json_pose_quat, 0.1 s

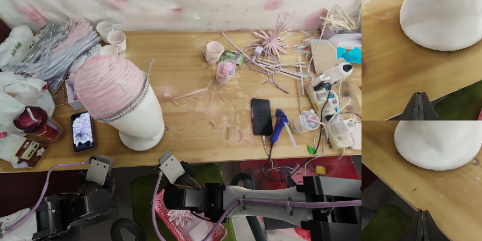R 154 18 48, 63 50 -60, 64 -77 3, 0. L 165 200 46, 74 -26 -62, -37 -93 -5, 0. Camera 57 0 723, 35 -6 -94, -7 -100 4
{"right": {"position": [0.154, 0.018, 0.048], "rotation": [0.138, -0.840, -0.310, -0.424], "gripper": 0.000}, "left": {"position": [0.165, 0.200, 0.046], "rotation": [0.057, 0.882, -0.180, 0.431], "gripper": 0.000}}

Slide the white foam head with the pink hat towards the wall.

{"right": {"position": [0.157, 0.046, 0.052], "rotation": [0.164, -0.820, -0.295, -0.462]}, "left": {"position": [0.174, 0.188, 0.049], "rotation": [0.081, 0.860, -0.161, 0.477]}}
